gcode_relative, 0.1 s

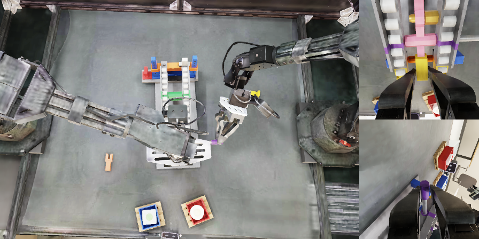R -43 -127 67, -79 19 -58, -60 -4 80, 12. L -103 -13 75, 4 -1 -100, 9 -100 1, 16. Camera -209 -11 784, 29 0 -96, 3 -100 1

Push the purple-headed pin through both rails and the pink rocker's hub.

T1 G91 G1 X-0.2 Y1.8 Z0.0 A0.0 B0.0 C0.0 S0.0
T2 G91 G1 X0.0 Y0.0 Z0.0 A0.0 B0.0 C0.0 S0.0
